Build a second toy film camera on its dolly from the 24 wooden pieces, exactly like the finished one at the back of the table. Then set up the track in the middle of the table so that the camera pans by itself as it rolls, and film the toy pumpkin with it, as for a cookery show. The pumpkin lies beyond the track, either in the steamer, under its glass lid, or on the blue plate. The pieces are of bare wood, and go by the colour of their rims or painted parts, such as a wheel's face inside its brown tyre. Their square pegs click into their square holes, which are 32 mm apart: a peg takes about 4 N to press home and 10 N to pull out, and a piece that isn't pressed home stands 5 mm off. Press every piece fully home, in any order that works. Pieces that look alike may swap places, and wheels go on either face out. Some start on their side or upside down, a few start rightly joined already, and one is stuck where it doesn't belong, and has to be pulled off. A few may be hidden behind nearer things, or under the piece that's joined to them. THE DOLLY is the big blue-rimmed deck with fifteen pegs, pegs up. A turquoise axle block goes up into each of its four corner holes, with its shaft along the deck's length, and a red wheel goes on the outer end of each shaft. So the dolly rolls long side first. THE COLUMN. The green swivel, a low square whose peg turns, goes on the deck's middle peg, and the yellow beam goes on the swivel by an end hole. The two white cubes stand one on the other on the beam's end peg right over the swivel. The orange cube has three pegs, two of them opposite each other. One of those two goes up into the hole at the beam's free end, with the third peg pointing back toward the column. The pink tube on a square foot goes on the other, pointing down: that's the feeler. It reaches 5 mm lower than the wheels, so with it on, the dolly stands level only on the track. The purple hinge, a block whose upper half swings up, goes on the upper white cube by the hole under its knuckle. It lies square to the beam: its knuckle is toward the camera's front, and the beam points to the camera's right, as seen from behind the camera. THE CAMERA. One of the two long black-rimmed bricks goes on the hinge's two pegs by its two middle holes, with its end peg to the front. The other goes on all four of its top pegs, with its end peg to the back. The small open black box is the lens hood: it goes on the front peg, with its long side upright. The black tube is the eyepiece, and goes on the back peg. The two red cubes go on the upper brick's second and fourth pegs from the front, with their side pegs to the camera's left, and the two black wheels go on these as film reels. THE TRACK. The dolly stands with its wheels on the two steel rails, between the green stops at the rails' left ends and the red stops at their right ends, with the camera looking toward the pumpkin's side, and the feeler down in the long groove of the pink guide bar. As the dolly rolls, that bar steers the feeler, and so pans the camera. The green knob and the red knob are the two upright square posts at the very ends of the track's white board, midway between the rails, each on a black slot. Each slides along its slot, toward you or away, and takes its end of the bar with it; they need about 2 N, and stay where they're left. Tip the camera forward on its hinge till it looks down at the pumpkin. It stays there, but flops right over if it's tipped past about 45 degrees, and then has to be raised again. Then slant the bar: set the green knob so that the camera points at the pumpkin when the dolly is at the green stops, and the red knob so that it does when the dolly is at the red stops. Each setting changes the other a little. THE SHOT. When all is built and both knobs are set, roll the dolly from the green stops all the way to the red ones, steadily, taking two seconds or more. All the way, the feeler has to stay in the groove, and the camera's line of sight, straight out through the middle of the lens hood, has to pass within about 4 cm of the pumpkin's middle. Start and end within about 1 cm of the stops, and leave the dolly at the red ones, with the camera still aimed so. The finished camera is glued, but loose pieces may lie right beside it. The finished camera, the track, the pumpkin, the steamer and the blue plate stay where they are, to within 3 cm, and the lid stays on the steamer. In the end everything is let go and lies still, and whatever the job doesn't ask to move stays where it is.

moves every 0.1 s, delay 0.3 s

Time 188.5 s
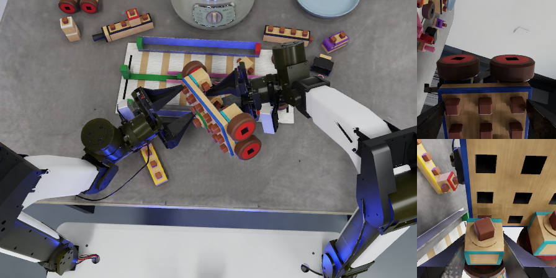C570 R495658335403525494474407525031 L487650330584492553475407526077

R495499492498497502490 L501496501501500499490
R494498490498496502490 L502495501
R492498488497495502490 L501494502502500499490
R491498486497494502490 L501493502
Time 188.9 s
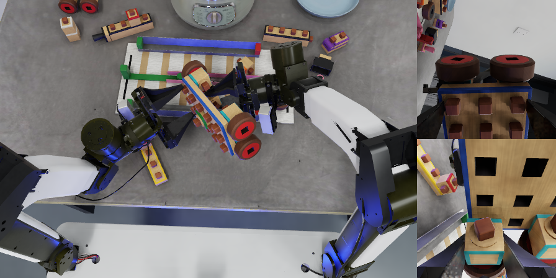C570 R494658334403525494474407526031 L487650330584492553475407526077

R490498485497494503490 L502492502503500498490
R490497484497494503490 L502492502503500498490
R489497482496493503490 L502491502503500498490
R488495479496491504490 L503489501504500498490
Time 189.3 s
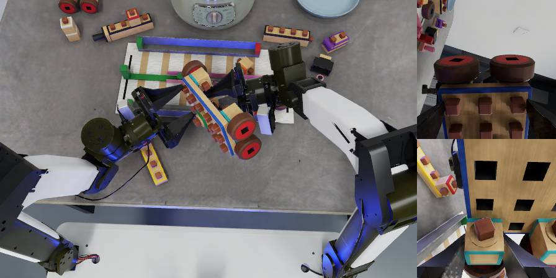C570 R493658334403525493474407526031 L487650330584492553475407526077

R486495477495491504490 L503488501504500498490
R485495475495490505490 L503487502504500498490
R500500500500500500490 L500500500500500500490
hold
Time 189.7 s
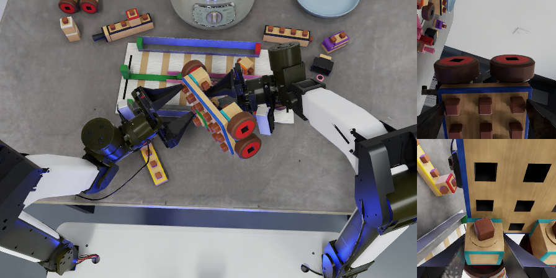C570 R493658334403525494474407526031 L486650330584492554475407525077

R498500498 L501498500
R498501497 L501498500
R498500497
R498500497499499500514 L501498500
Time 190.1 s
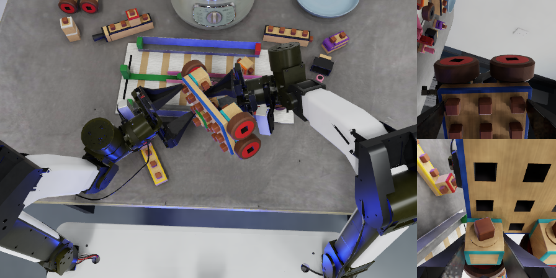C570 R493658334403525494475407526031 L486651330584492554475407525077

R498500497499499500513
R498501498499499500510
R500501499
hold
hold
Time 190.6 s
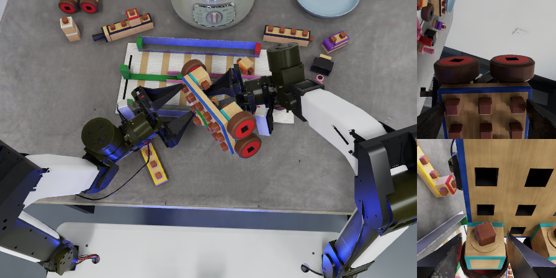C570 R492658333403525494474407526041 L486650330584492554475407525077

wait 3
R502500500
R503499500
R507498501
R510496503
R515494503
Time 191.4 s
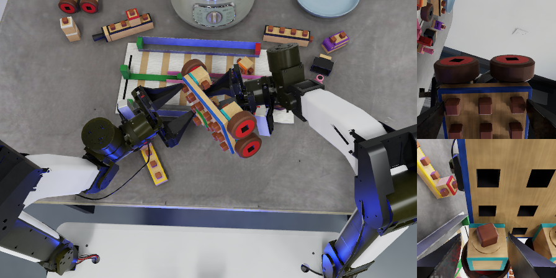C570 R493659333403525493474407527042 L487650331584492554474407525077

R519493502
R519494500 L499499501501500501490
R518495500 L499499501501500502490
R512496499 L498499504502500507490
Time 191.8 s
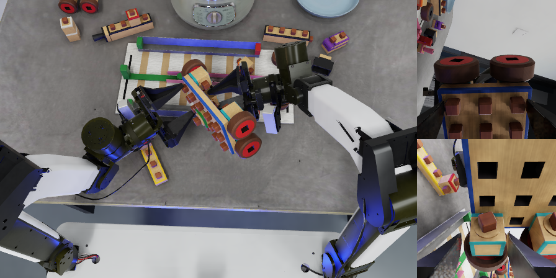C570 R497658334403525494474407527042 L487650330584492554474407525077

R507497499 L497499506502500511490
R502499499 L496501509503500516490
L496504509503500520490
L496506510503500522490
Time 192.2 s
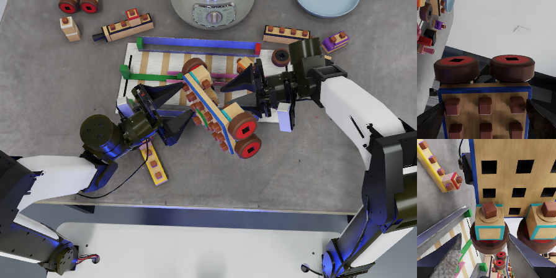C570 R503656334403525494474407527042 L486648331585494553479405523077

L495506510503500523490
L495505510503501523490
L495505509504501523490
L494505509504500522490
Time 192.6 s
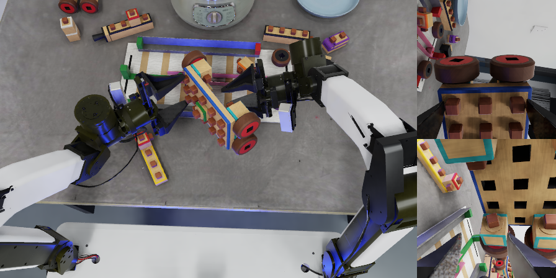C570 R504656334403525493474407527042 L485647335584510553501401517077

L493504509504500522490
L494503508503500520490
L494502507503501518490
L495503505502501513490
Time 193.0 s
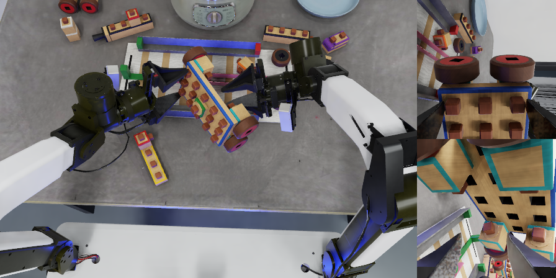C570 R504656334403525493475407526042 L484647339579529554527404510077

L497503503501501509490
L499503501500501505490
L500502500
hold
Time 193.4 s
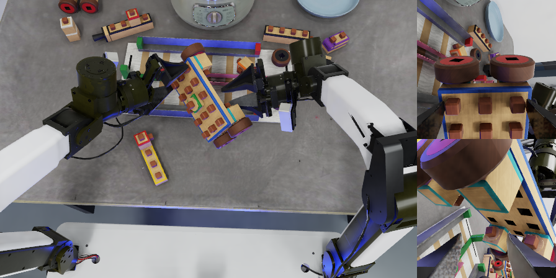C570 R504656334403525493475407526042 L482647341573541556545411506077

hold
hold
hold
hold
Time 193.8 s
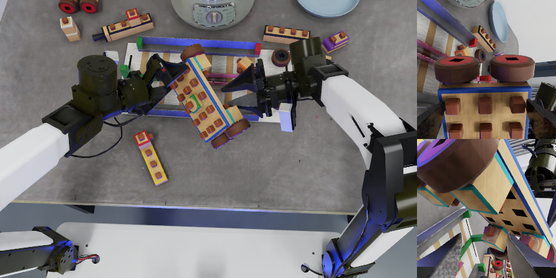C570 R504656334403525493475407526042 L481647342571543556548412506077

hold
R503500497501501500500
R505500494500502500500
R512498484500505501500
R518498476500508502500
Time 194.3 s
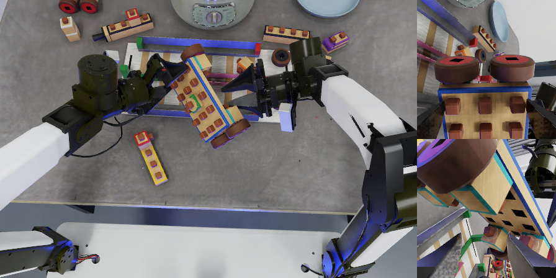C570 R504656334403525493475407526042 L481647342571543555548413506077

R520497473501510502500
R520496473501511502500
R517496475500510502500 L497500503
R514495473499513504500 L493500508502495501490
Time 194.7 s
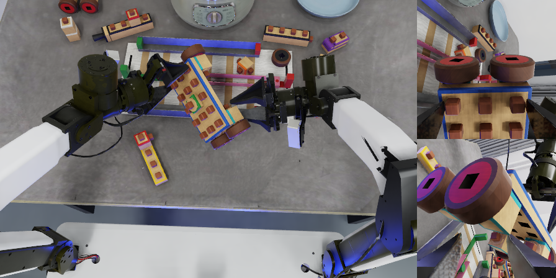C570 R509656326403523500478407528042 L482647341572543554548412505077

R512494471499517505500 L496500506501496501490
R508493477500520506540 L498499503
R503494480498520506540 L494499507501495500490
R499493489499523506530 L499498502
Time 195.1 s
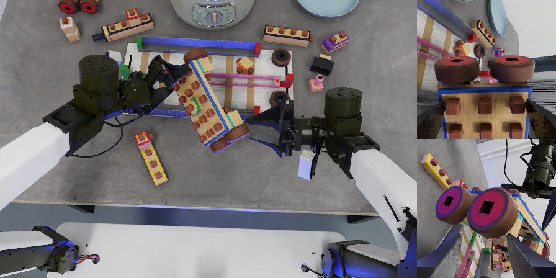C570 R515656315404521517485406530043 L483648340574543552548413504077

R498492493499524506512 L503498498
R498493496499524506500 L503498497
R498494497499524506500 L503499497
R499496498498524506500 L503499497
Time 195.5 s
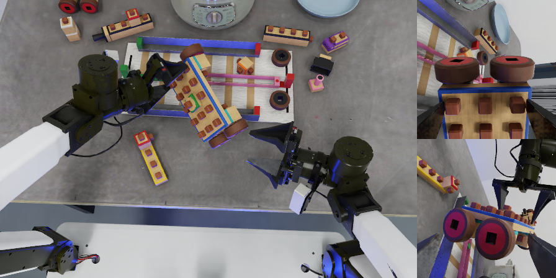C570 R515654306409515539499406533085 L481648342570544557549413506077

R500497498498524506500 L503499497
R501496499498524506500 L503499497
R503495499499523506500 L503499497
R503493500500523507500 L503499497
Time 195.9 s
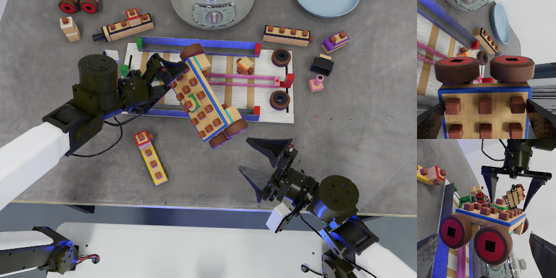C570 R512653302421511560512406532087 L481648342570544557549413506077

R502492499500523507500 L502500498
R500489500500525509500
R499487501501526510500
R494486505501526511500
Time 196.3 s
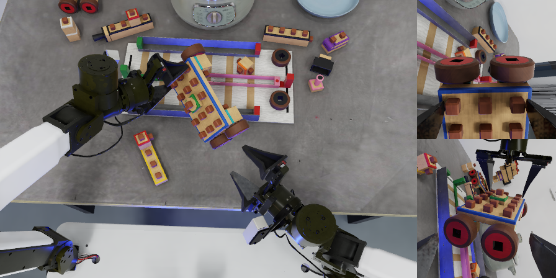C570 R509654299436510577521407530087 L481647342571543556548413505077

R489487509500525512500
R483488515500523512500
R479490519500521511500
R485492515500515509500
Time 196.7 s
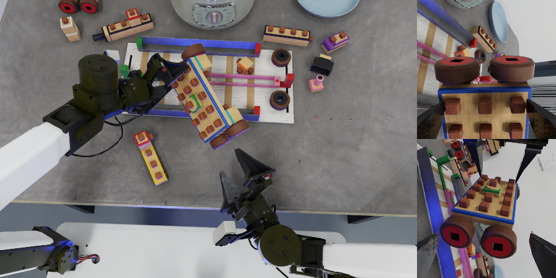C570 R504654299460507591532408522087 L481647342571543556548413505077

R487493517500512507500
R487494520500510506500
R487496519500509505500
R492497514500507504500
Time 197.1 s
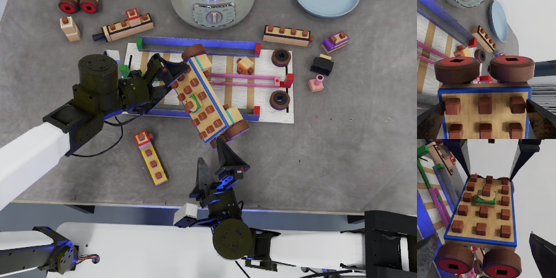C570 R495652306479505598542410513087 L482647342571543555548413505077

R496497512500506503500
R498497511500505503500
R499498510500504503500
R499498508500503503500
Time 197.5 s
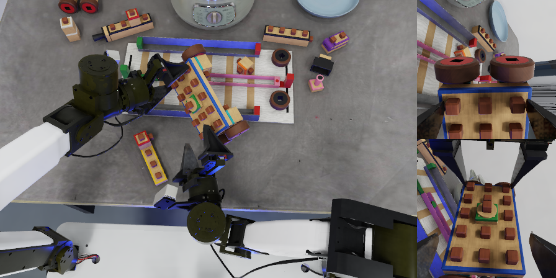C570 R489651312487504599545411510087 L482647342571543555548413505077

R499498507500502502500
R499498506501502502500
R500498506501502502500
R501497507501502503500
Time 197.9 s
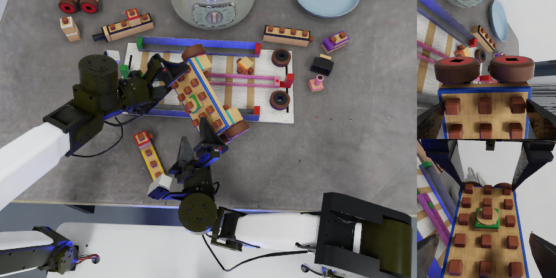C570 R488651316490504599546412508087 L482647342571543555548413505077

R502496506500501503500
R502497503
R502497501
R503496500501502503500
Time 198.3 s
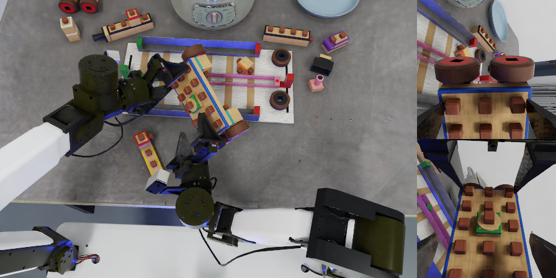C570 R487651319491504600546412508087 L482647342571543555548413505077

R503496500501502503500
R503495500501502503500
R503496500
R503496500
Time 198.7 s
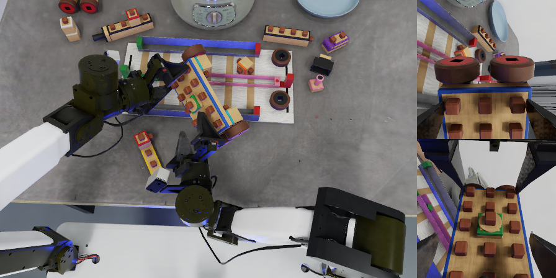C570 R487652319490504599546412508087 L482647342571543555548413505077

R503497500
R503497500
R503497500
R503496500
R503496500
R503497500
R503498500
R503497500
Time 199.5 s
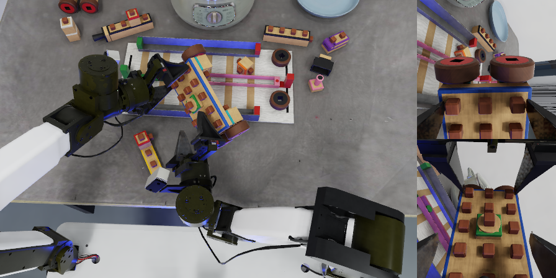C570 R487651319490504599547412508087 L482647342571543555548413505077

R502498500
R502498500
R502498500
R502499500
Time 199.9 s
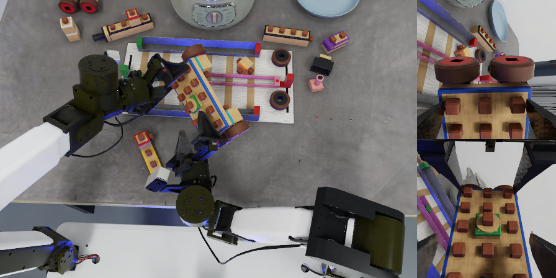C570 R487651319491504600548412508087 L482647342571543555548413505077

R502499500
R502498500
R502499500
R502499499
R502499500
R502499500
R502499500
R502499500
R502499500
R502499500
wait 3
R501499503
R500499506
R499499512500501500500
R498499515
